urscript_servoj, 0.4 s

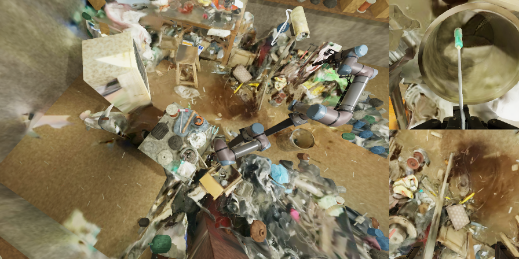R joints 46 -126 110 -94 -71 -41, 371 -361 427, 47 0 -88, -1 100 -1, 88. L joints 184 -13 121 -211 -110 57, -74 750 -326, 33 24 -92, -58 82 0, 5. Camera -179 987 1449, 27 -9 -96, -30 -95 0
servoj([0.7997, -2.2070, 1.9151, -1.6353, -1.2455, -0.7092]) # right
rq_move(0) # right
servoj([3.2034, -0.2313, 2.1097, -3.6774, -1.9111, 0.9917]) # left
rq_move(239) # left

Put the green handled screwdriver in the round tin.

servoj([3.2062, -0.0627, 1.9713, -3.7064, -1.9118, 0.9944]) # left
rq_move(124) # left
